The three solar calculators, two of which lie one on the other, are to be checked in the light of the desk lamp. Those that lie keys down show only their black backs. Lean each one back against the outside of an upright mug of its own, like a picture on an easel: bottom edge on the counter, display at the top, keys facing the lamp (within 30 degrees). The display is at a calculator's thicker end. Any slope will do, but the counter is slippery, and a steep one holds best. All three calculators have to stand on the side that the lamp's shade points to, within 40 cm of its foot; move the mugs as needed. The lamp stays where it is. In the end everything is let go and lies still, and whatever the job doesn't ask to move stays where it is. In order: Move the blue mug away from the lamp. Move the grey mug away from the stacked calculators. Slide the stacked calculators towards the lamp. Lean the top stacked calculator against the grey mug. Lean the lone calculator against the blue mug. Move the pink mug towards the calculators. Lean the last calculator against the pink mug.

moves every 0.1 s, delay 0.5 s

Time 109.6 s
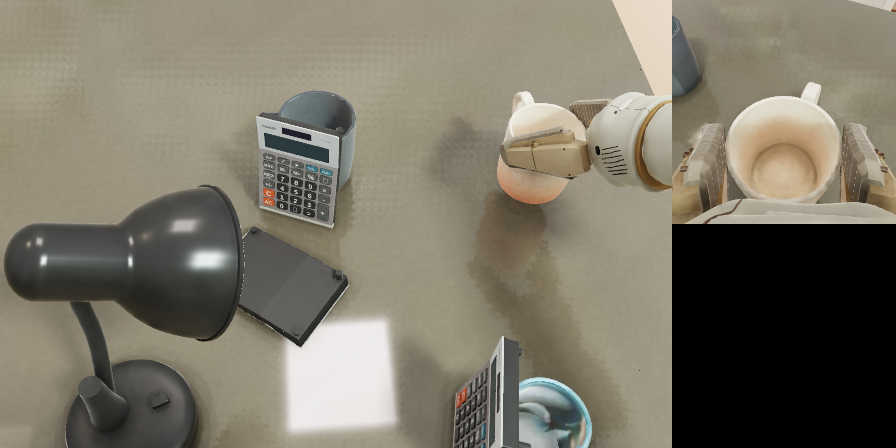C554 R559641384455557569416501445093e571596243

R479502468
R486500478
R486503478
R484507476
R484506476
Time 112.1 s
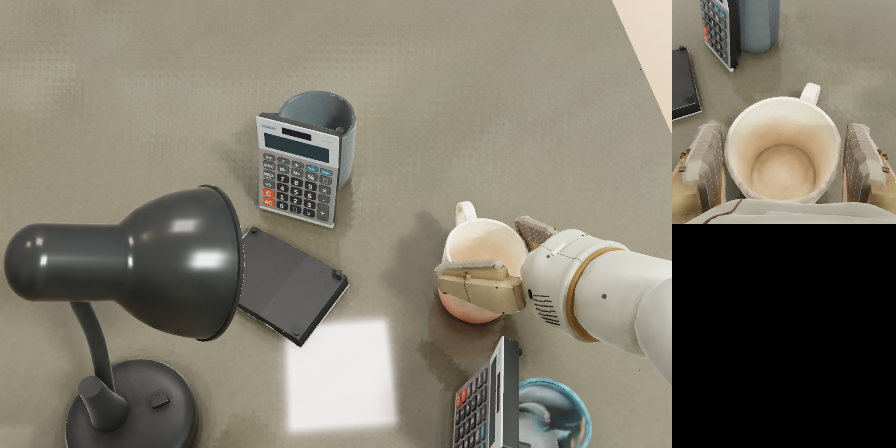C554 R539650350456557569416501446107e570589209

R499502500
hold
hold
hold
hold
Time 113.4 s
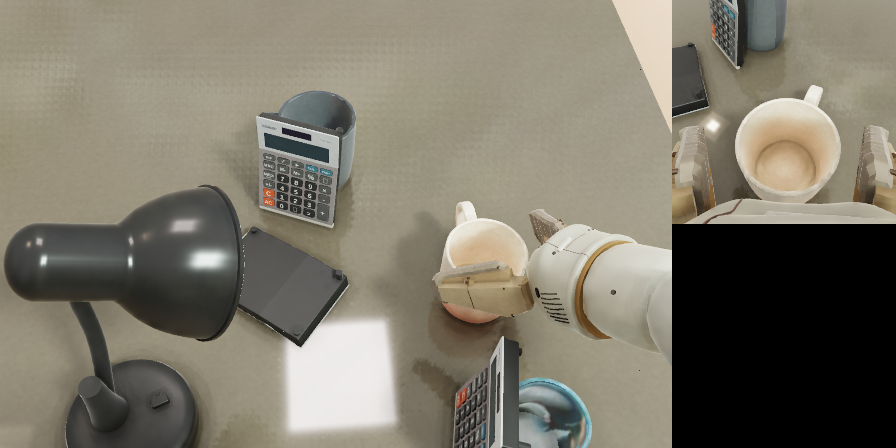C554 R539646347456560566418503443122e569589208

R465510501496494497505
R467511501496494497500
R469515501496494498500
R472519500496494498500
R475521499496495498500
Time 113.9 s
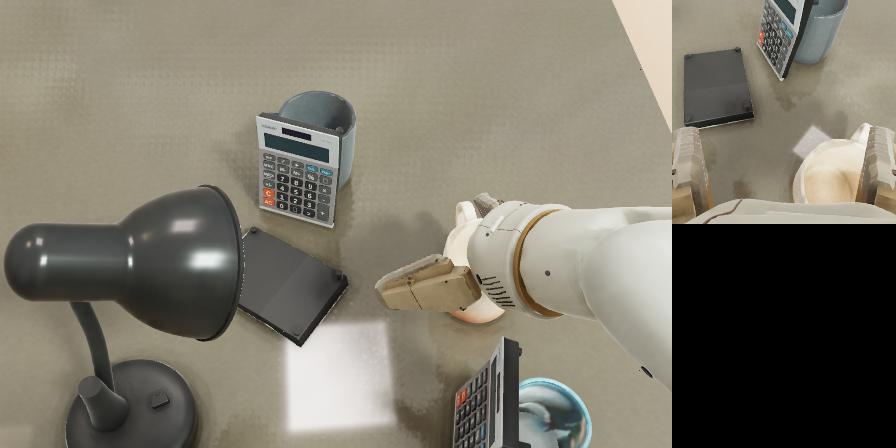C554 R522640344454568557426507433131e569589211

R485513500498497499500
R489512500498497499500
R490513500498497499500
R490514500498498499500
R493511500499498499500
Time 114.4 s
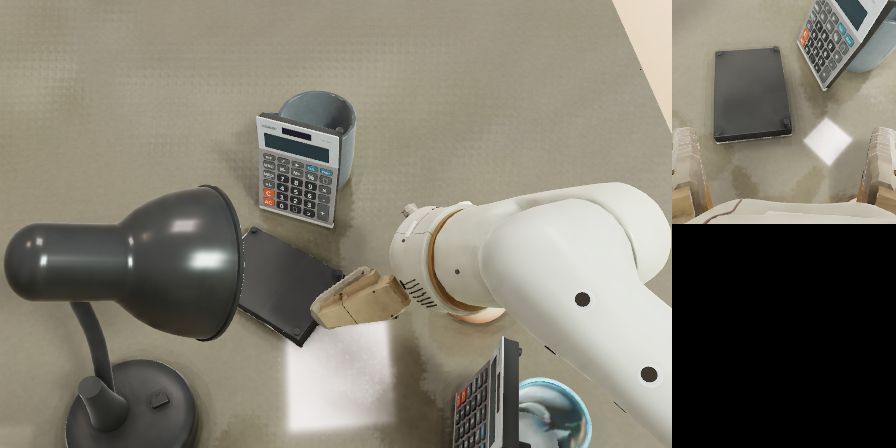C554 R506648343451573548434505425134e568589220

R494508500
R495506500499499500500
R496505500
R496505500499499499500
R496504500
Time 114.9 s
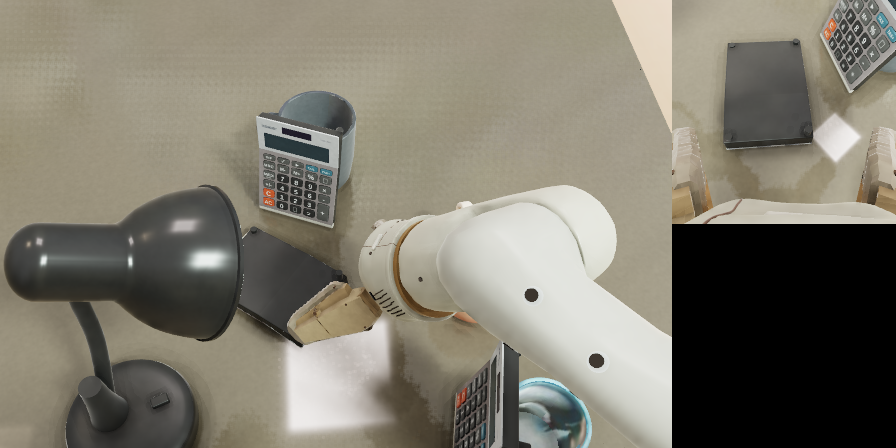C554 R501654343450576543438504422134e567589226

R496504501
R497504501499499500500
R498503500
hold
hold
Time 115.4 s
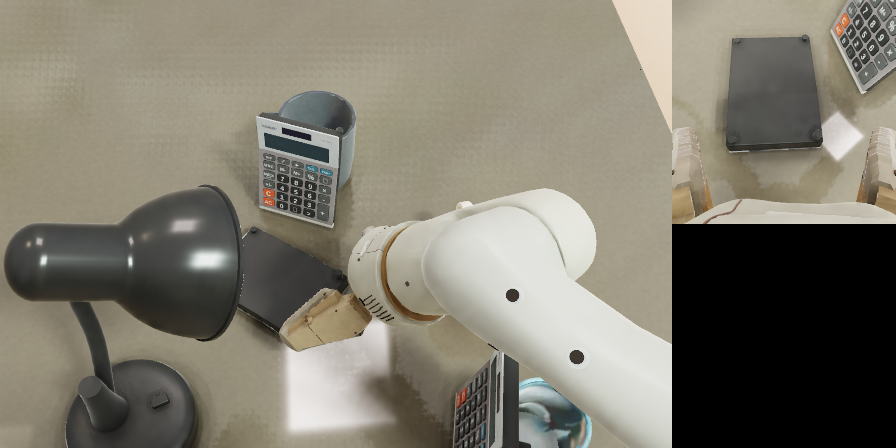C554 R498657343450577541440503420134e567589228

hold
hold
R495505501499499500500
R491510502499498500500
R491510502499497500500
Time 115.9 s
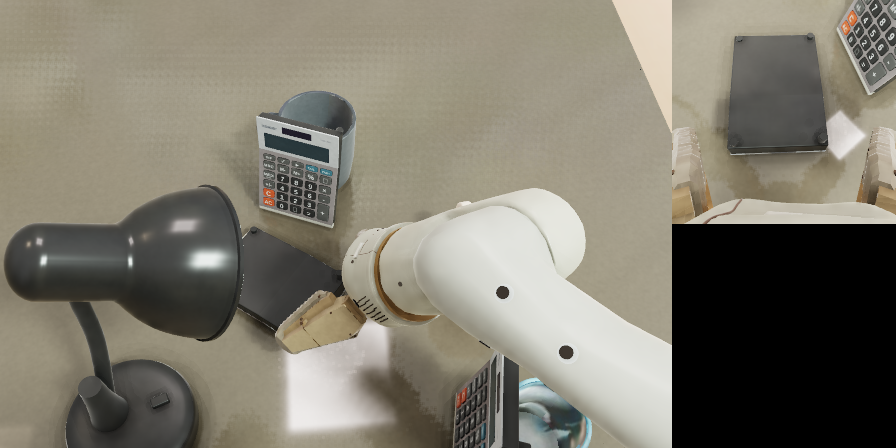C554 R497659343450577539441502420134e566590230

R496510501
R498509501
R499509500499499499500
R500507500
R500506501
R500504501
R500504500
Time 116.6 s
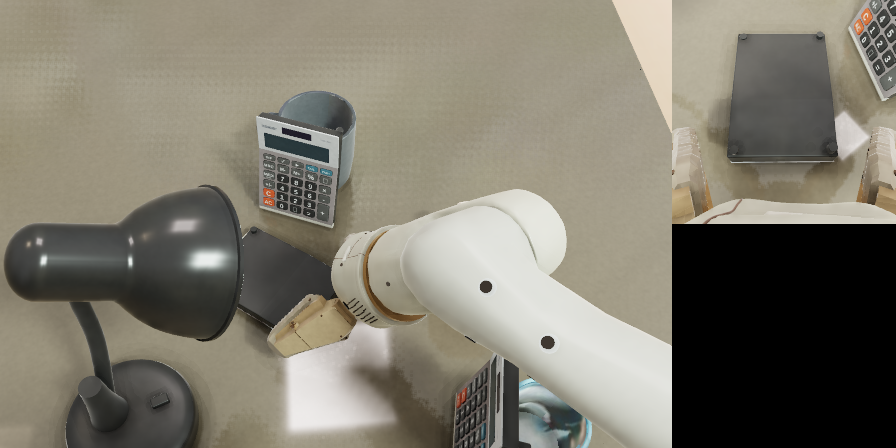C554 R494663343449578537443501418134e566590233

R500505500499499500500
R500506500
R501504501499500500460
R501501501500501500460
R501500501500501500460
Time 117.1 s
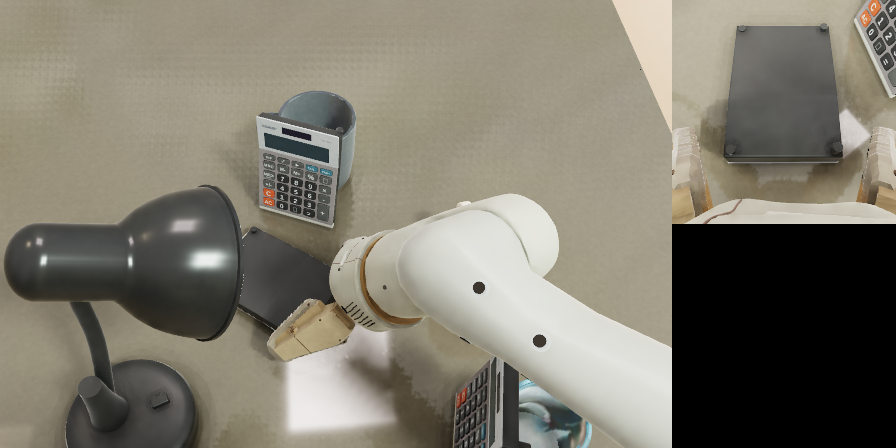C554 R494665343449578536444501417134e565590234

R501500500500500500460
R501500500500500500460
R501500500500500500460
hold
hold
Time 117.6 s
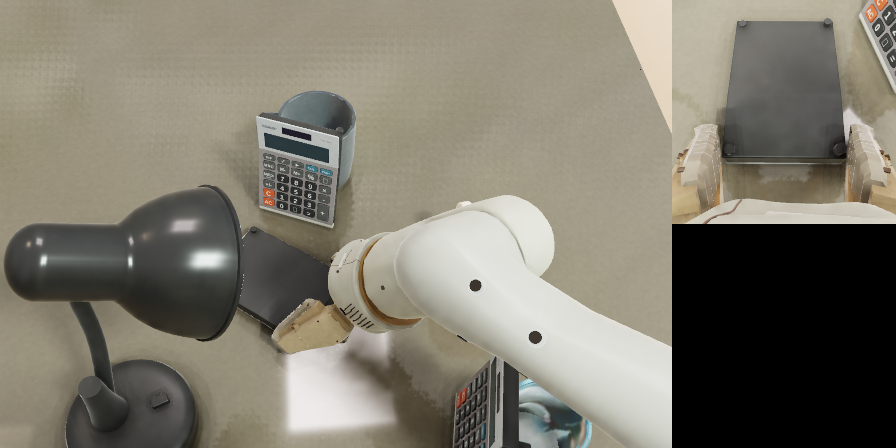C554 R493667343449579534444500417102e565590235

R501493503503496497490
R502485506507492495490
R499481507508490494490
R498481506508489494490
R495482506508488494490
R496484505508489494490
R495485505508489494490
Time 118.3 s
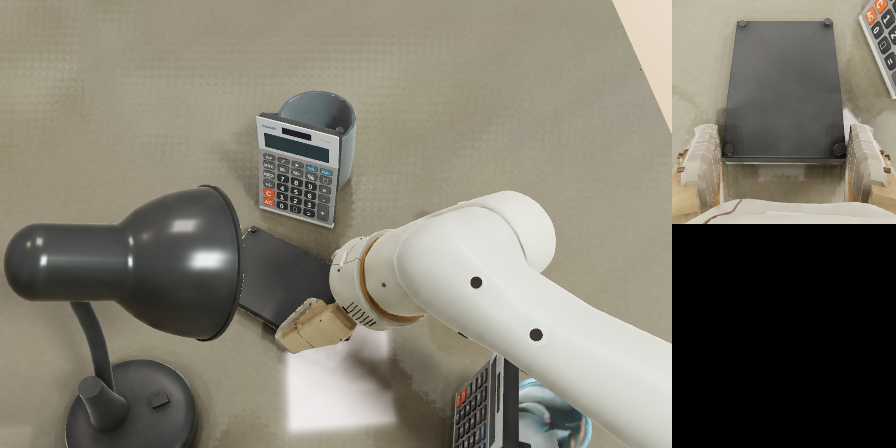C554 R494666344450579534448504415102e565590236

R496485504507489494490
R496490502504493497490
R498496501
hold
hold
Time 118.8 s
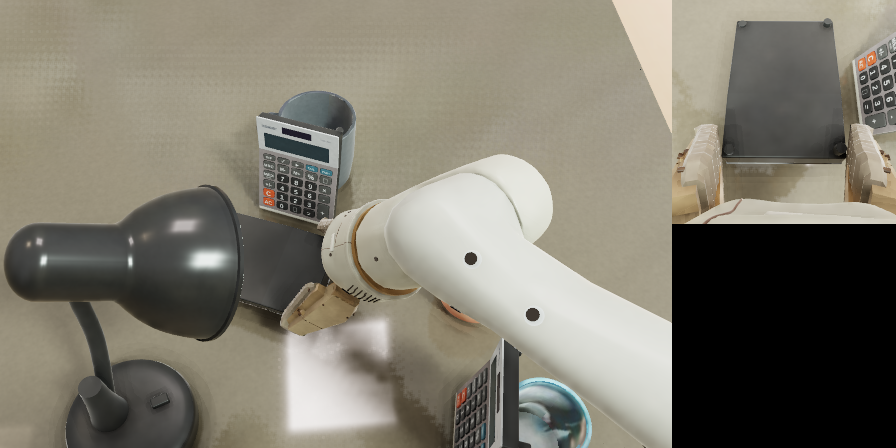C554 R493658347451580536468521408102e565590236

hold
hold
R497495502504494496490
R494492503507488492490
R492489503507486491490
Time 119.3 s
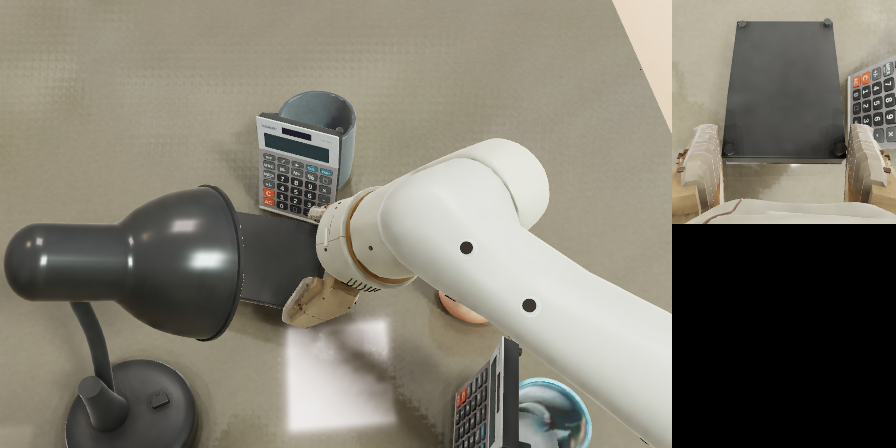C554 R492655348452580536476527407102e564590237

R492488503507486491490
R492489504508486492490
R493490504508485492490
R493490504507485491490
R492489504507485491490
R493489504508485492490
R494489504508486492490
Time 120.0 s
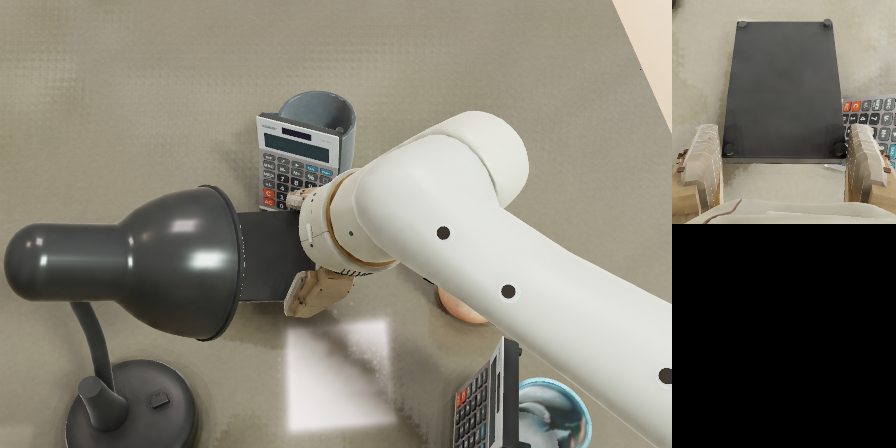C554 R490650349455582535501540408102e563590240

R495489504508486492490
R494489504508485492490
R496490504507485492490
R496490504507485492490
R497490505508485493490
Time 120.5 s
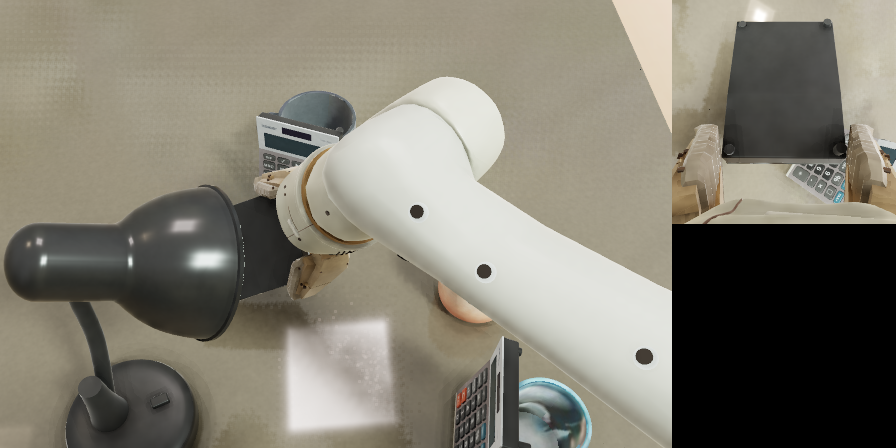C554 R486645351458583535533550420102e561590243

R497489505508485493490
R499490505508485493490
R499490505508485493490
R501491504507485494490
R501491504507484494490
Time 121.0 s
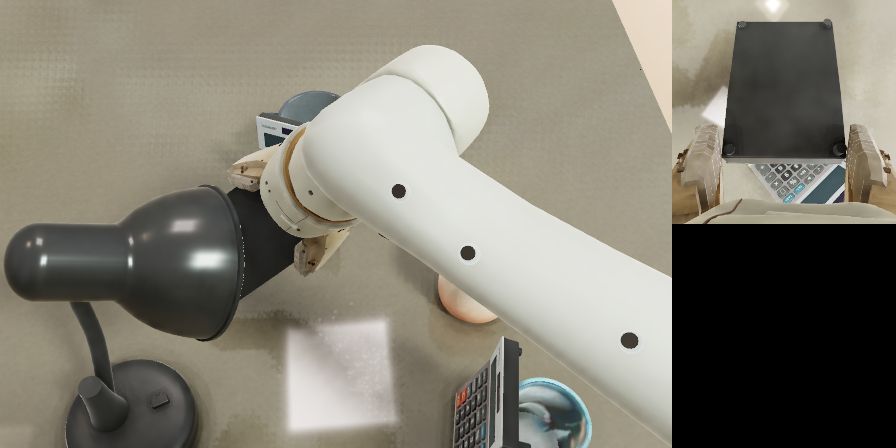C554 R484639352460584536561554442102e560590245

R503492504507485495490
R504492504508485495490
R507493503508485496490
R507493503507485496490
R509494504507484496490
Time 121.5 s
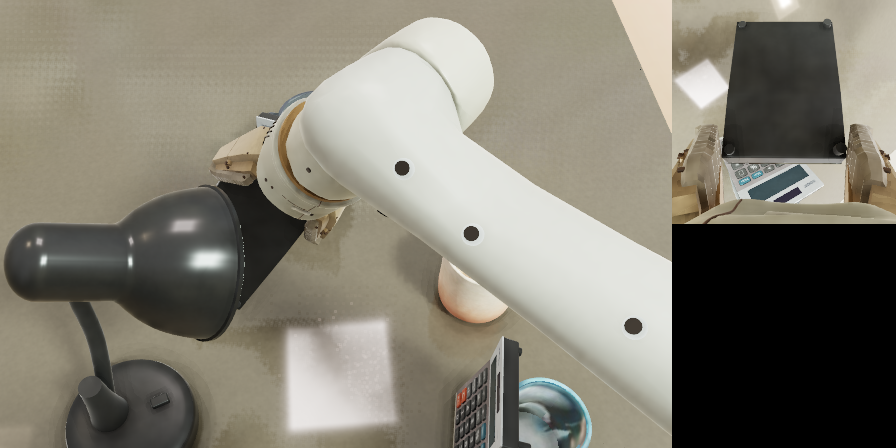C554 R484633354459583537581552472102e559591246

R509495503507484497490
R512496502507485498490
R512496502507484498490
R514497502507484499490
R515499501507484499490
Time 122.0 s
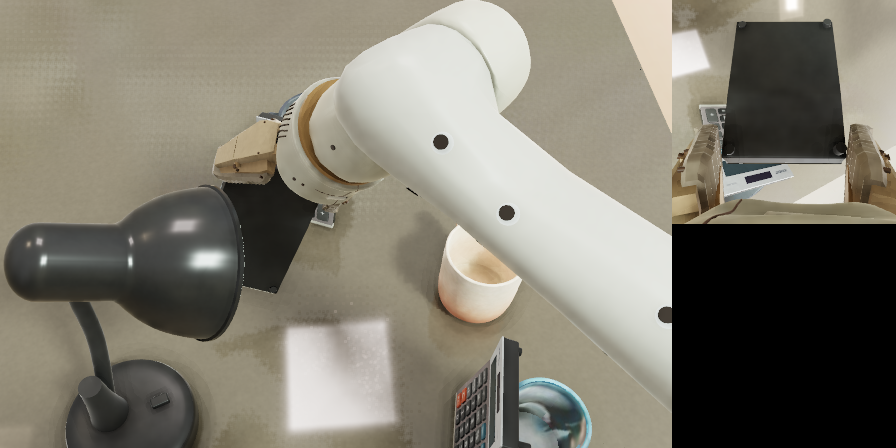C554 R486629356455582536588546506102e560591246

R517500500507485499490
R516501499507484500490
R518502499507484501490
R519503498507484502490
R519504497507484502490
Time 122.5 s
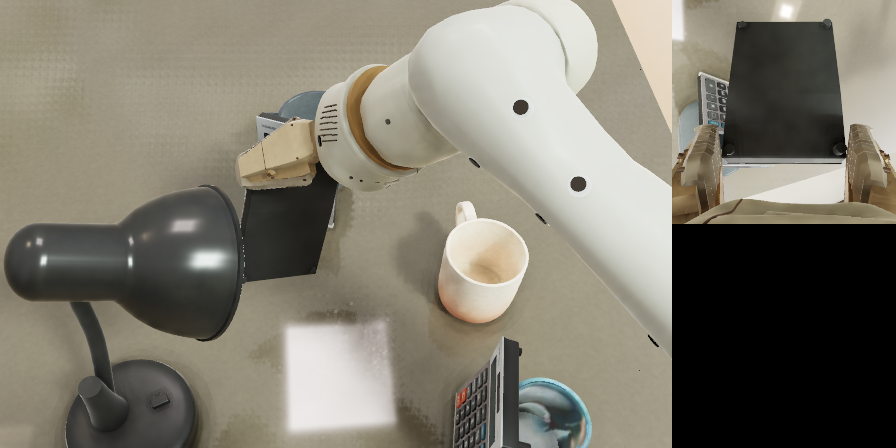C554 R492627357447579532583540540102e563592246

R520505497507484502490
R520506496507484503490e515514507
R521508495507485503490e517515508
R522509495507485504490
R522509494507484505490
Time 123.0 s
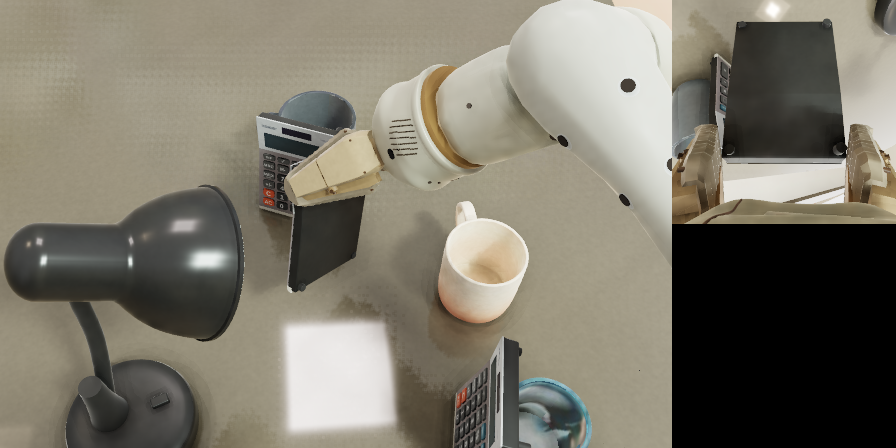C554 R501626356437573525565532569102e567595246

R520509494506486505490
R516509495505489504490
R512507496504491503490
R507504498502495502490
R505504498501496502490
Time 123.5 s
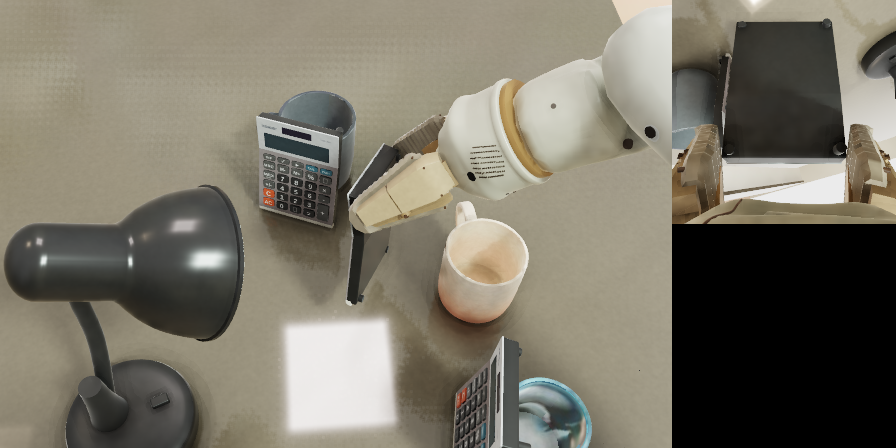C554 R512629353427567514538523590102e574601249

R505503496502494502490
R505504497502495502490
R504503498502496502490
R504503498502497502490
R504502498501497501490
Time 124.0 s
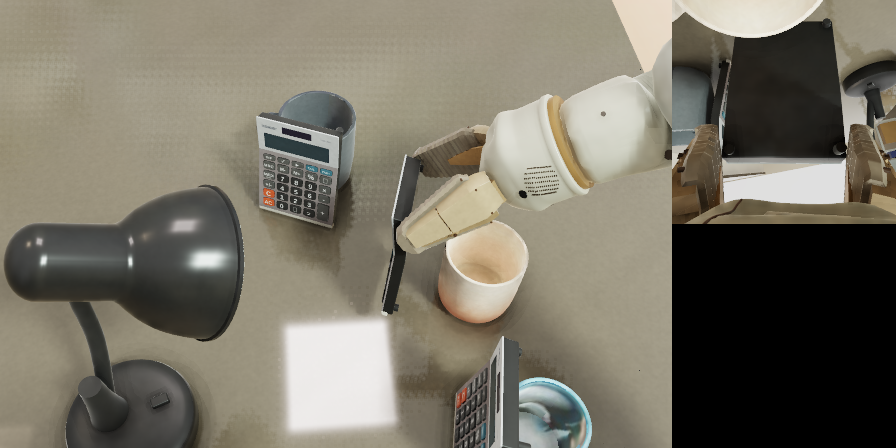C554 R518632351421562506521517596102e578606252

R503502498501497501490
R503502498502497502490
R502502498
hold
hold
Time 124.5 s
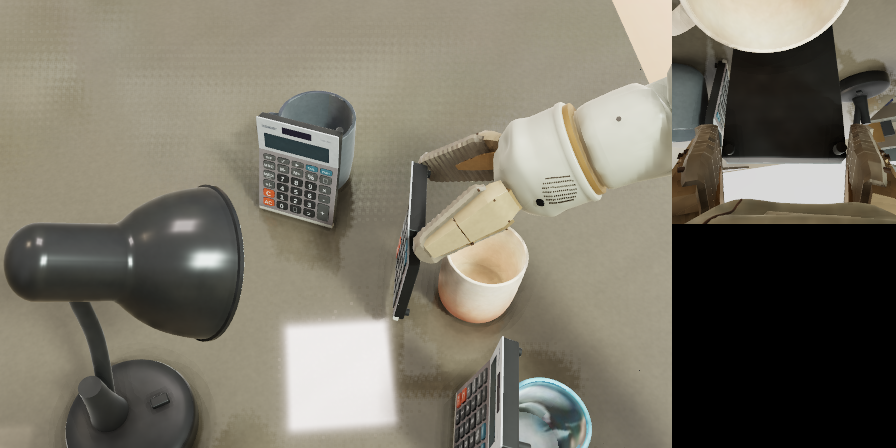C554 R521633350419559503513514598102e580608254

hold
hold
hold
R503504500500492502490
R506507501501485503490
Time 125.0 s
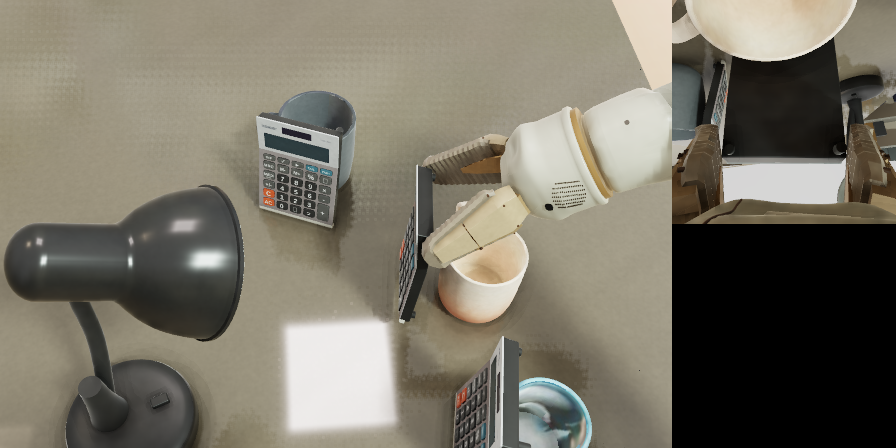C554 R522634349418558501510512599102e581610255

R507511501503488504490
R507509497504494504490
R508505494503496503490
R506504494502497502490
R504504496502497502490e508510500
R503502498e507510500
R503503500501499501490
R503504499502499501490
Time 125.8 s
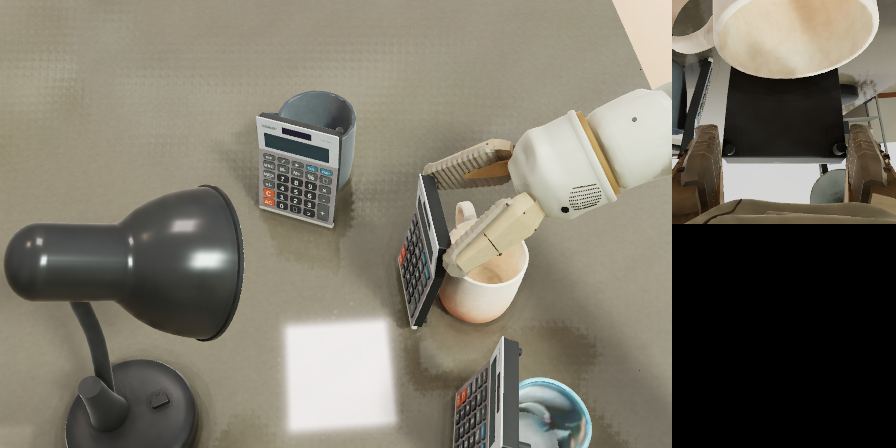C554 R525637348416553489492507599102e583615261

R503504498502499501490
R503505499502499501490
R502504499
R501503500501500500531e506508499
R500501501501500500531e506509500
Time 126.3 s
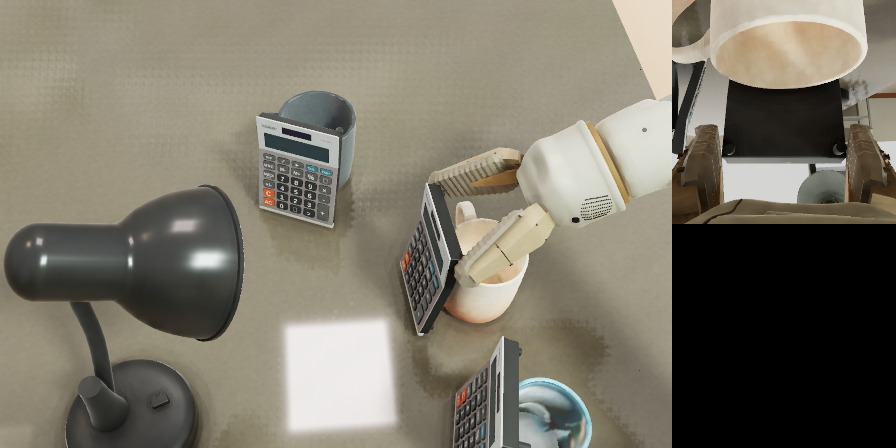C554 R527638346415551487487503599102e585619261

R500501501500500500525
R501502500500501499506
hold
hold
hold
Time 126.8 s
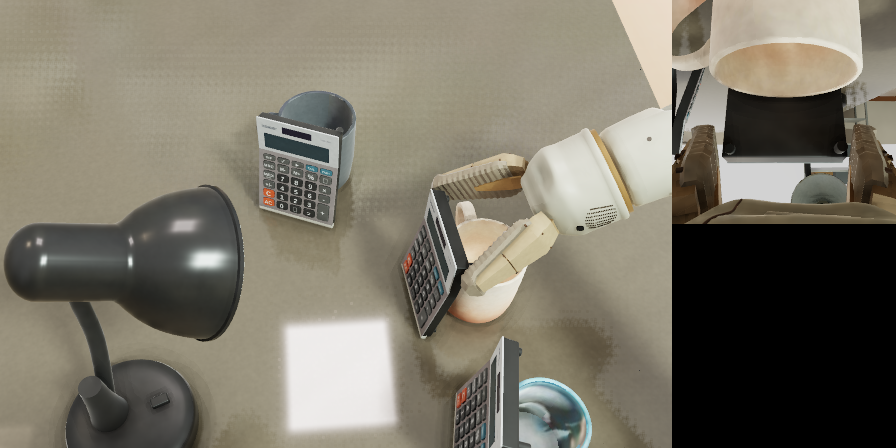C554 R528639346414550488486500599117e587620260

hold
hold
hold
R514496502499501504500
R526493502499502506500
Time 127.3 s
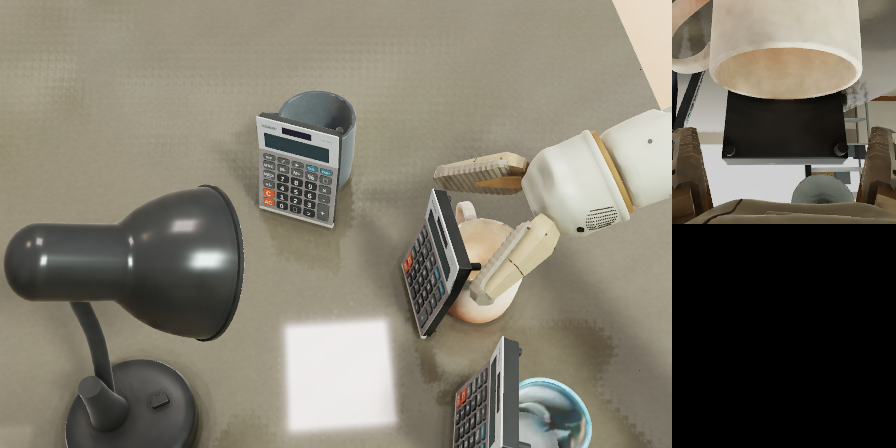C554 R528640346415551488486500599132e588621260

R524498503499502505500
R514490502498500511500
R510480502498499517500
R504477502498499519500
R498477500498498519500e510524506
R498487500498499511500e506517504
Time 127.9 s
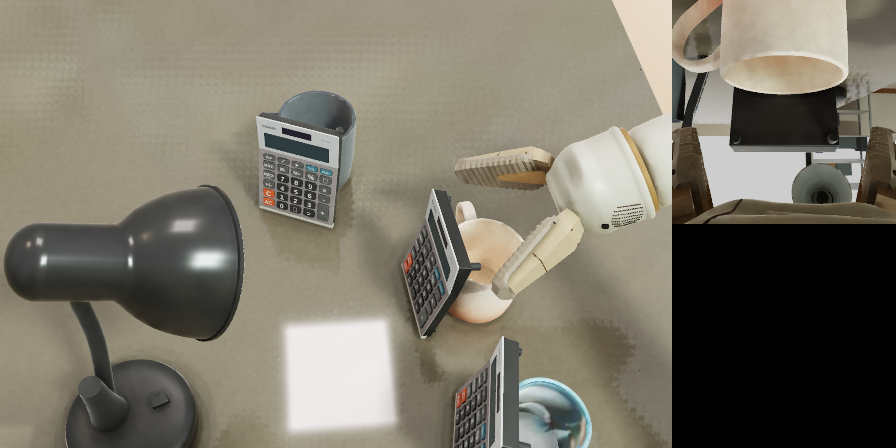C554 R534637346412546490488500599132e589624261

R501499501499500504500
hold
R500502501
R500502501
hold
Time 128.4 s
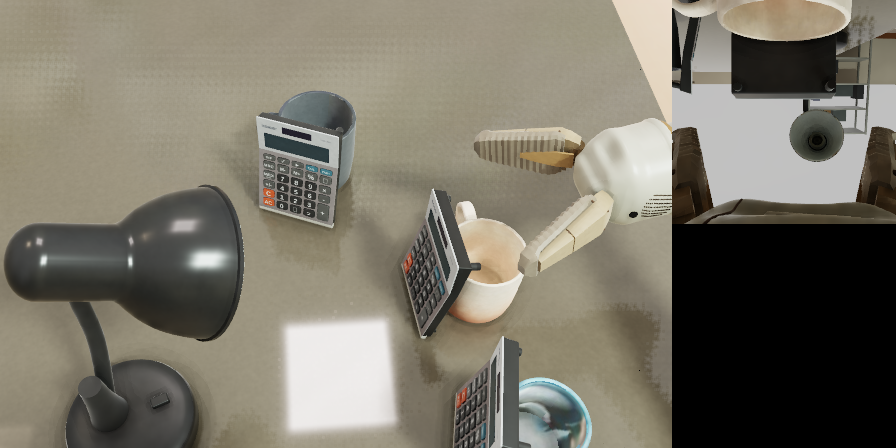C554 R536626346403520487486500599132e593632263

hold
hold
hold
hold
hold
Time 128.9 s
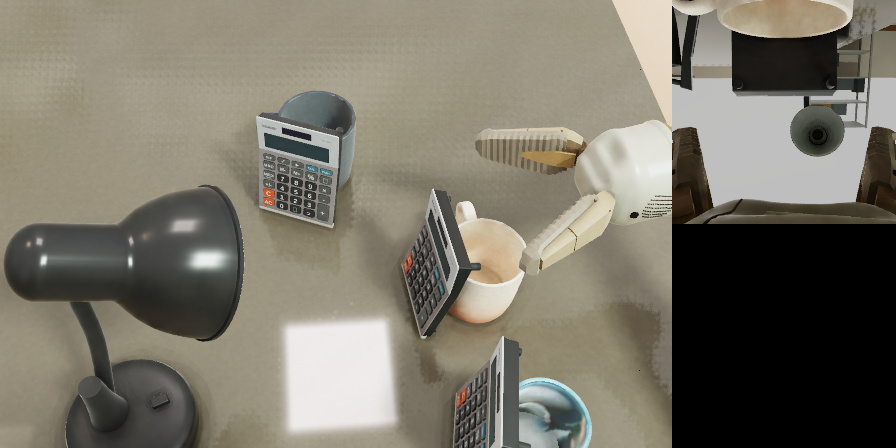C554 R537626347403518487486500599132e594633264

hold
hold
hold
hold
hold
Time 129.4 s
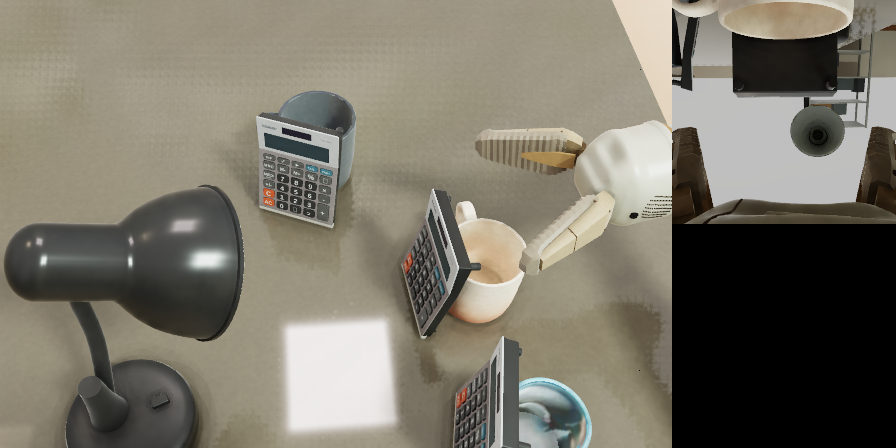C554 R537626347403518487486500599132e594633264

hold
hold
hold
